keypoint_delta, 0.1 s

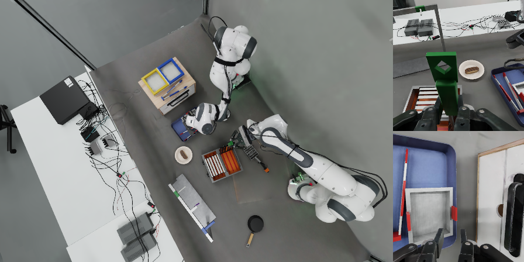R -36 1311 335, -29 85 45, -53 -53 66, 25. L 218 1164 113, -71 63 -32, -39 3 92, 20. Camera 1479, 0 99 17, 100 0 0

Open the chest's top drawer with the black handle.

R478481549497504491491500497 L516493471505497484489499521
